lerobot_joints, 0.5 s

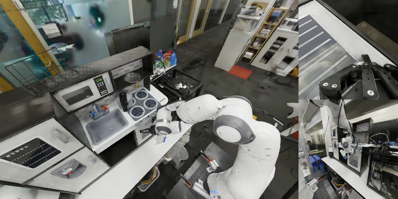R joints -7 26 20 -125 141 156 -112, 613 181 99, 66 48 -57, 4 74 67, 0. Camera 222 411 987, 52 -43 -74, -64 -77 -1
{"j1.pos": -6.9, "j2.pos": 25.6, "j3.pos": 20.1, "j4.pos": -124.9, "j5.pos": 141.3, "j6.pos": 156.5, "j7.pos": -112.3, "grip.pos": 0}

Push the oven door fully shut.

{"j1.pos": -7.3, "j2.pos": 28.8, "j3.pos": 20.5, "j4.pos": -120.3, "j5.pos": 138.1, "j6.pos": 158.3, "j7.pos": -109.8, "grip.pos": 0}
